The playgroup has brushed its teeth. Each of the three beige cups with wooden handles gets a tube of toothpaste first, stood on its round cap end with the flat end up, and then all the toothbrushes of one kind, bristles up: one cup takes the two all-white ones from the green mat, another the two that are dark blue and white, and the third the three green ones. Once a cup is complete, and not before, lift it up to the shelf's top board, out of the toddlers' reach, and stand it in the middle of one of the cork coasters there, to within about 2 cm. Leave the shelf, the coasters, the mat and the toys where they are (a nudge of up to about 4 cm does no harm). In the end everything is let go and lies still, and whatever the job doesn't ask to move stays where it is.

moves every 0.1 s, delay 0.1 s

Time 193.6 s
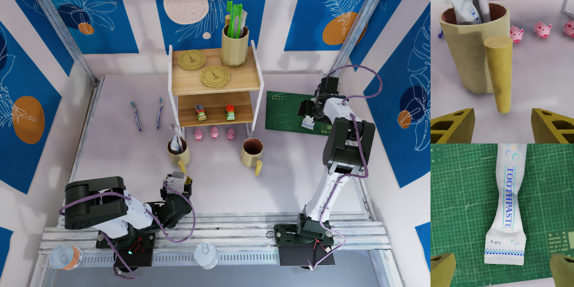C560 R601721413510589544596503472076 L465723345512533594599502487043

R501504493496500499500
R500502496
R499501498
hold
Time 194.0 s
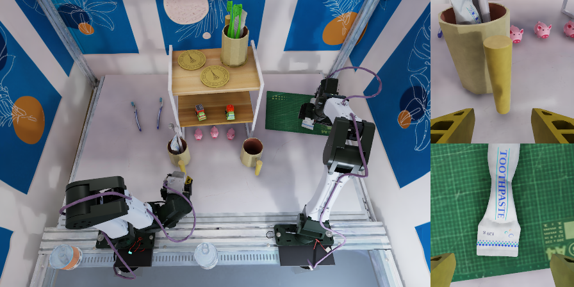C560 R601722411511591541596501472076 L465723345512533594599501487043

hold
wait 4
L501507510
L502514520
L503513525
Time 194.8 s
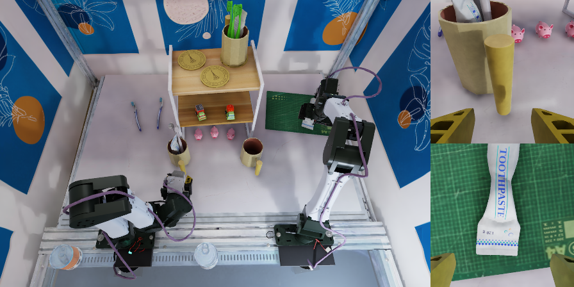C560 R601722411511591541596501472076 L463727348508535593599502490043

L510503525502504497500
L516492522503506495500
L515491518503506496500
L512492512502505498500
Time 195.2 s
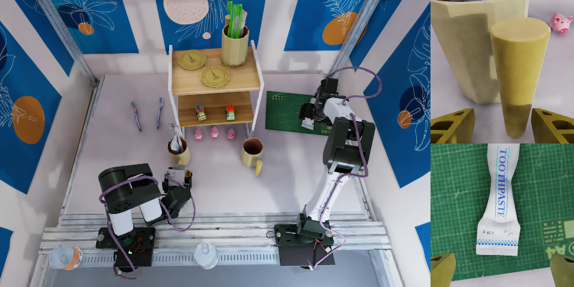C560 R601722411511591541596501472076 L464729355509535593600500491043

L509496509502505501500
L506498505501504502500
L504499503501503502500
L503498501501503502500
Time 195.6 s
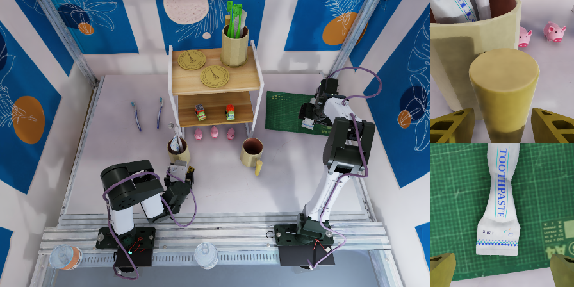C560 R601722411511591541596501472076 L466728358511534593599499489043

L503498500501503502500
L502499499500502502500
hold
L501500499500501502460
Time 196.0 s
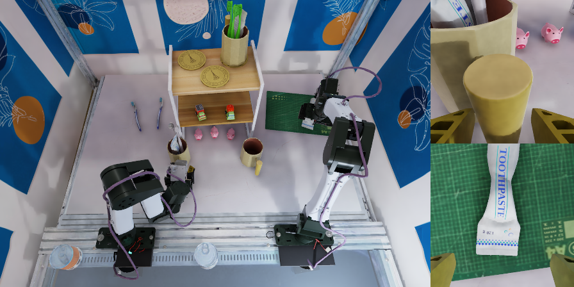C560 R601722411511591541596501472076 L466728358512534593599499488043

L501500499500501502460
L501500499500501501477
L501500499500501501481
L500500499500501501481
